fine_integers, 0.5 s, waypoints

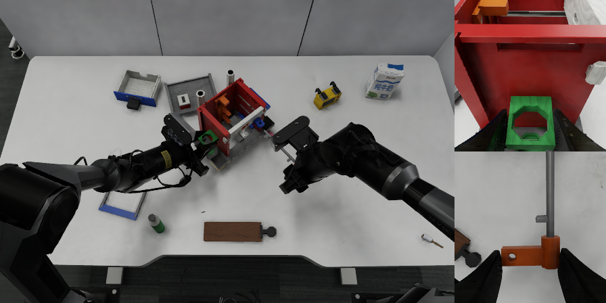R 267 -127 149, 21 16 -96, 65 -76 1, 44. L 367 72 94, 58 -65 -49, -75 -66 0, 32. Camera -14 16 840, 43 1 -90, 2 -100 0
26715,-12657,14870,-28518,-10467,-3884,4428,36702,7172,9411,21953,-9862,12810,3191

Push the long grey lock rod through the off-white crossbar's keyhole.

27481,-10386,14932,-28370,-10560,-3859,0,36636,7183,9423,22040,-9930,12825,0
